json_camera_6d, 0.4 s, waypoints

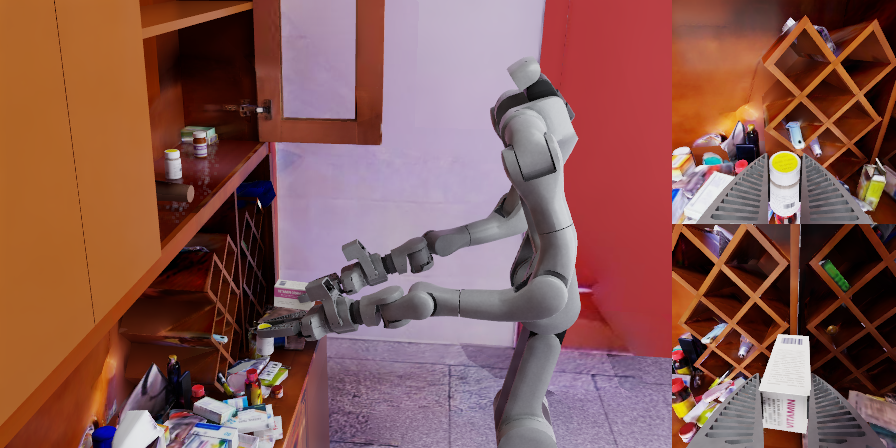R -88 194 2066, -93 34 15, 3 -33 94, 55. L -170 256 1811, -89 21 40, 32 -33 89, 36. Camera 1093, 0 -94 -34
{"right": {"position": [-0.088, 0.194, 2.066], "rotation": [-0.366, -0.882, -0.297, 0.031, -0.331, 0.943], "gripper": 0.055}, "left": {"position": [-0.170, 0.256, 1.811], "rotation": [-0.319, -0.919, -0.231, 0.316, -0.333, 0.888], "gripper": 0.036}}

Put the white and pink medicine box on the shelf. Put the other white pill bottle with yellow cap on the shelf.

{"right": {"position": [-0.094, 0.045, 2.041], "rotation": [-0.281, -0.873, -0.398, -0.253, -0.333, 0.909], "gripper": 0.044}, "left": {"position": [-0.162, 0.105, 1.782], "rotation": [-0.218, -0.947, -0.237, 0.422, -0.310, 0.852], "gripper": 0.025}}
